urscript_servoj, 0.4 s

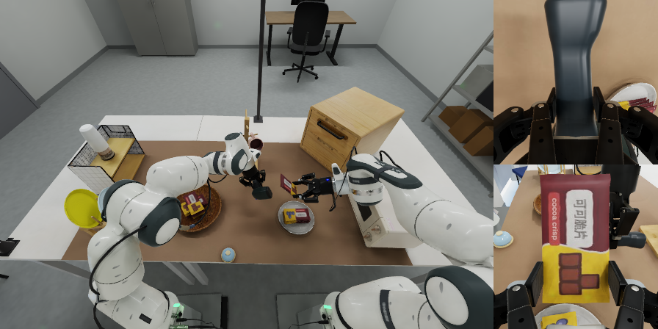R joints 12 -21 -14 -150 71 114 -124, 416 -187 210, 12 91 -40, 99 -13 0, 66. L joints -26 20 -11 -105 -22 130 -27, 518 -28 90, -9 -33 -94, 12 -94 32, 43. Camera -81 17 964, 65 1 -76, 1 -100 -1
servoj([0.2019, -0.3580, -0.2442, -2.6150, 1.2434, 1.9816, -2.1567]) # right
rq_move(63) # right
servoj([-0.4600, 0.3460, -0.1838, -1.8338, -0.3830, 2.2669, -0.4660]) # left
rq_move(129) # left

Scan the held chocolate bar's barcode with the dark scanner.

rq_move(179) # right
servoj([-0.3544, 0.2658, -0.2346, -1.8795, -0.6228, 2.1816, -0.2575]) # left
rq_move(246) # left
